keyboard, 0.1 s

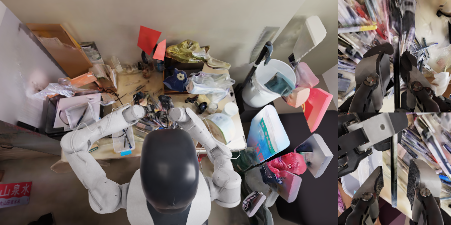R -95 1103 393, -66 70 27, 75 64 17, 29. L -117 1111 449, 40 78 48, 82 -53 19, 8. Camera 1265, -1 94 35, 100 1 0

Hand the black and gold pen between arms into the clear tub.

R> d1 r1 z2 L> x8
